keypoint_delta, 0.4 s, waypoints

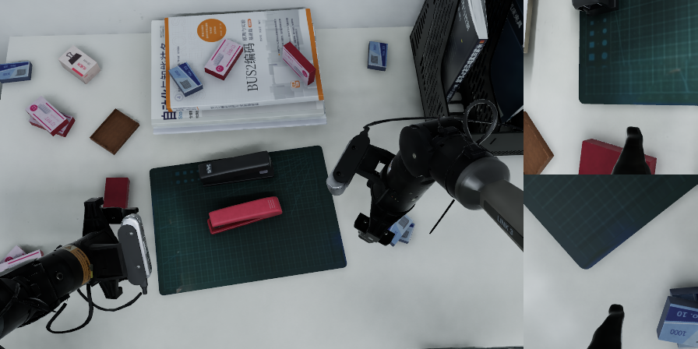R 180 770 256, -8 100 -3, 51 7 86, 80. L -192 793 231, 36 74 57, 14 56 -82, 56. Camera 854, 0 93 38, 100 0 0

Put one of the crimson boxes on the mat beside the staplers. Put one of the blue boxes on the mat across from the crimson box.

R529489495502507514536493501 L471481480423521502442510508
